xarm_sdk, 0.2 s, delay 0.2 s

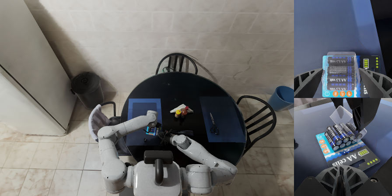R 393 -48 11, 49 63 -60, 79 -61 0, 0. L 452 15 51, 24 -4 -97, -17 -98 0, 54. Camera -139 45 1331, 56 1 -83, 2 -100 0
right.set_servo_cartesian([393.5, -47.7, 11.5, 179.8, -53.4, 52.4])
right.set_gripper_position(0)
left.set_servo_cartesian([452.3, 14.9, 51.4, -179.7, -14.2, -10.0])
left.set_gripper_position(583)

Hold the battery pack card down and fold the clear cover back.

right.set_servo_cartesian([391.3, -49.0, 8.5, 180.1, -52.9, 52.2])
left.set_servo_cartesian([470.7, 12.6, 56.4, -180.0, -1.9, -9.5])
left.set_gripper_position(528)
